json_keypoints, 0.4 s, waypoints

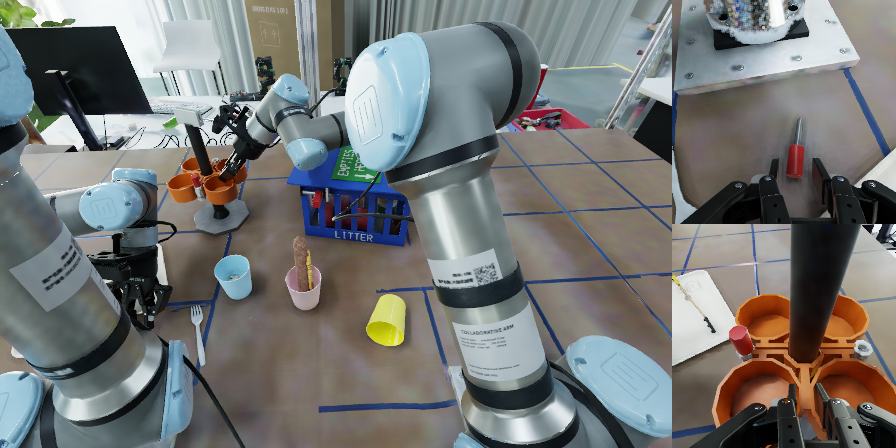R 599 234 150, 11 66 -75, 99 -17 1, 22. L 248 374 26, -55 11 -83, 21 98 0, 32. Camera -144 -25 651, 73 -3 -68, -6 -100 -2
{"right": {"points": [585.3, 155.2, 239.3, 578.3, 237.3, 149.6, 619.8, 230.3, 149.9]}, "left": {"points": [313.2, 360.5, 125.7, 253.1, 399.6, 26.0, 242.4, 348.3, 26.1]}}

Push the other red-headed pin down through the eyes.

{"right": {"points": [585.2, 155.2, 239.6, 589.0, 235.4, 149.9, 608.9, 232.1, 150.0]}, "left": {"points": [312.2, 360.7, 120.6, 252.2, 400.1, 21.0, 241.3, 348.9, 21.0]}}
